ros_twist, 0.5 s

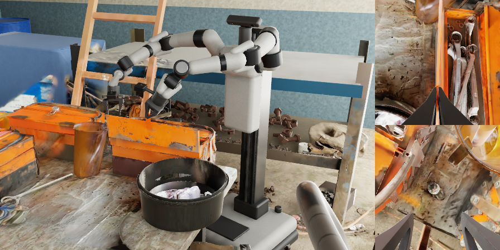R 459 -414 231, 20 19 -96, 73 -68 1, 51. L 544 -82 318, 9 -59 -80, -94 -33 14, 2. Camera 1678 1152 887, -70 -63 -34, -67 75 0

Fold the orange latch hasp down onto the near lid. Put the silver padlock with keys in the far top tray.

right_twist: {linear: {x: -0.010, y: -0.017, z: -0.245}, angular: {x: 0.01, y: 0.01, z: -0.09}}
right_gripper: {position: 0.066}
left_twist: {linear: {x: 0.000, y: 0.000, z: 0.000}, angular: {x: 0.00, y: 0.00, z: 0.00}}
left_gripper: {position: 0.000}
